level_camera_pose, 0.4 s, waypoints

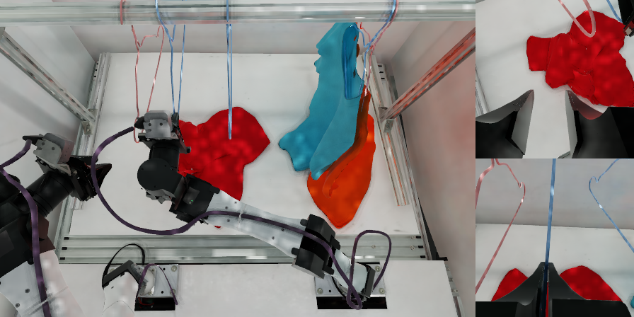R -139 566 310, 1 -4 100, 100 -5 -2, 4. L -300 574 199, 40 38 84, 91 -1 -42, 36. Camera 900, 1 94 35, 100 -1 0
R465642327501496600600495498004 L425644300540538584591499458036

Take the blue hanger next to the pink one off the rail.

R464638310502496600600497498000 L426644300542538583589499455036
